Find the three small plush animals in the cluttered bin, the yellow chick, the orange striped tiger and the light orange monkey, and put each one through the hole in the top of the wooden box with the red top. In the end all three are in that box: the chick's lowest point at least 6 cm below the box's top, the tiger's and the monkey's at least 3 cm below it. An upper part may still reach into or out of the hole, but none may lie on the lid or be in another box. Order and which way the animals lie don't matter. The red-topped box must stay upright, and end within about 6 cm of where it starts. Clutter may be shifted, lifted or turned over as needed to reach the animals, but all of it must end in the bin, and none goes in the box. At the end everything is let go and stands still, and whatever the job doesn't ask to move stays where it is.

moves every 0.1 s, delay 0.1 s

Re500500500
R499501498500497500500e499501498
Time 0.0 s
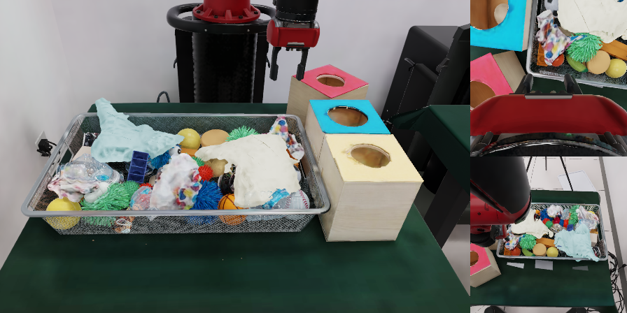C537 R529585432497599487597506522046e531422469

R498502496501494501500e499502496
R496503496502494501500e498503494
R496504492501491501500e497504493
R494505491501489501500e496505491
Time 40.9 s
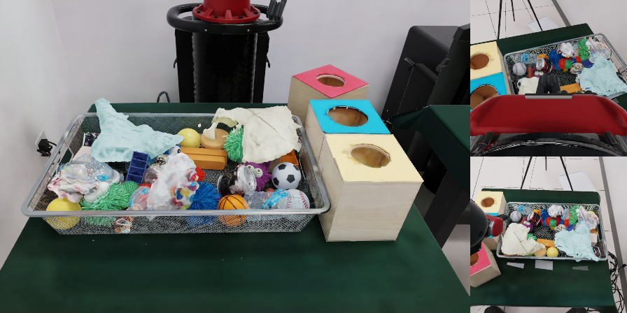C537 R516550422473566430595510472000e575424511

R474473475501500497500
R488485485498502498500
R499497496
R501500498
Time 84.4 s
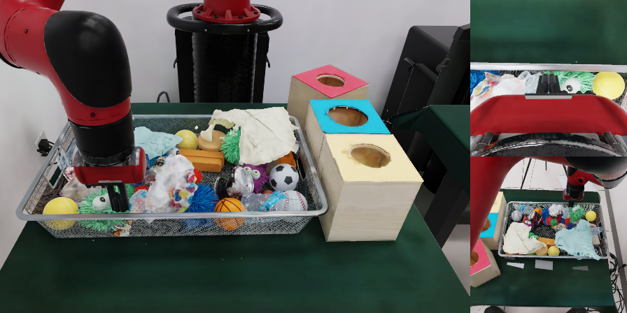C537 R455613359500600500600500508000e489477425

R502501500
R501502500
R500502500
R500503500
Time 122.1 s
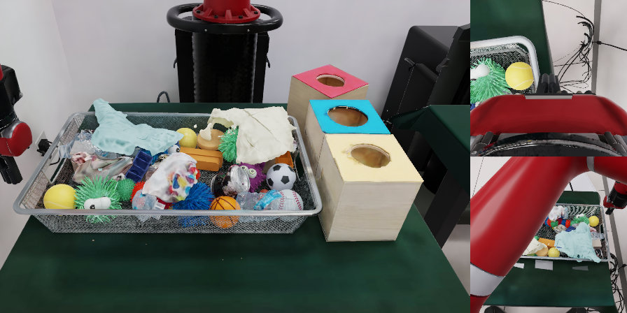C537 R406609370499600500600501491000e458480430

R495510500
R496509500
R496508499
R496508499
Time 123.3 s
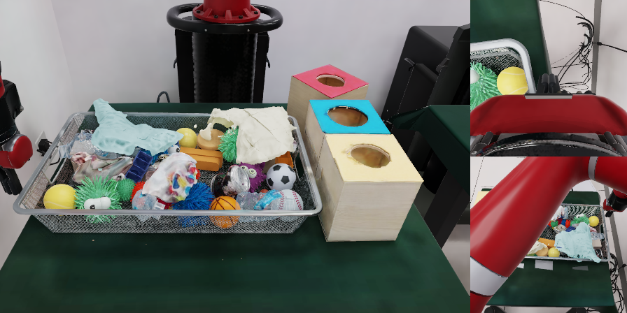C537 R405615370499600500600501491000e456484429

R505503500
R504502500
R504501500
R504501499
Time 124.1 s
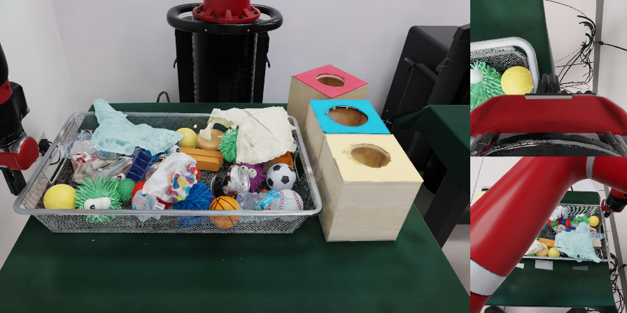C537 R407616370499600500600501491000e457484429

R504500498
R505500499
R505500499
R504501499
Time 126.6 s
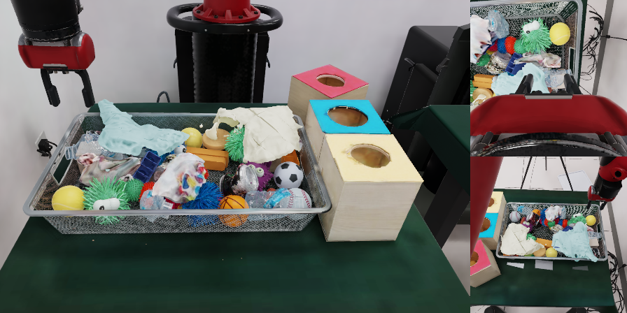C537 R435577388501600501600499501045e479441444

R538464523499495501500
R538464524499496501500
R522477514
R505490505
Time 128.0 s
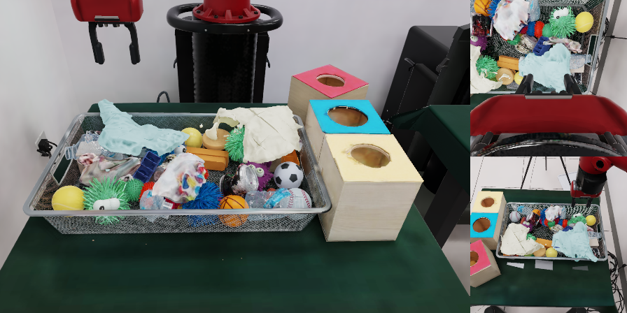C537 R452564397500600500600500508045e493427456

R497499500
hold
hold
hold
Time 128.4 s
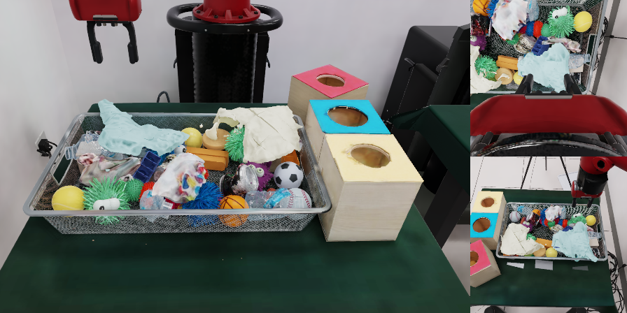C537 R451564397500600500600500508045e493427456

hold
hold
hold
hold
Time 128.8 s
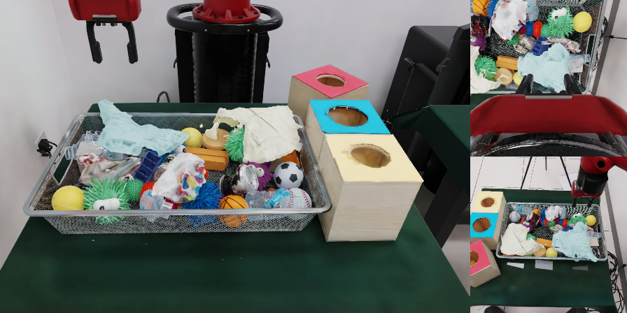C537 R451564397500600500600500508045e493427456

hold
hold
hold
hold
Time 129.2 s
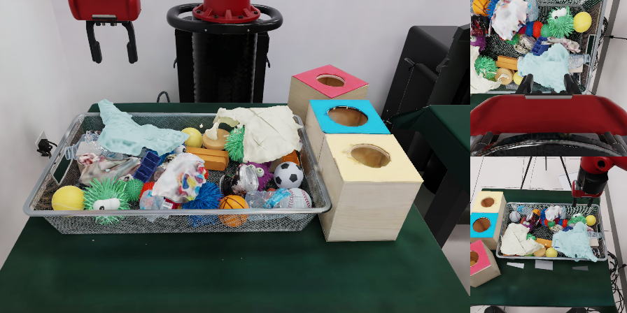C537 R451563397500600500600500508045e493427456

hold
hold
hold
hold
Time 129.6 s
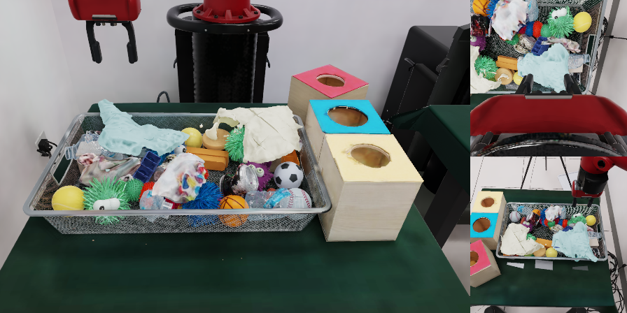C537 R451563397500600500600500508045e493427456

done
